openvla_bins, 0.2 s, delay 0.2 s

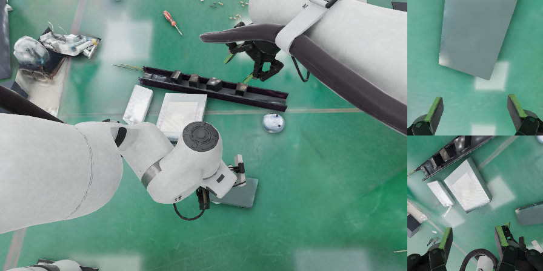R 87 -168 674, -41 33 85, 70 71 6, 65. L -6 155 800, 0 45 89, 11 89 -45, 91. Camera 851, 0 -43 -90

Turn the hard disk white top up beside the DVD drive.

128 128 128 128 128 128 184 128 129 130 128 128 128 254
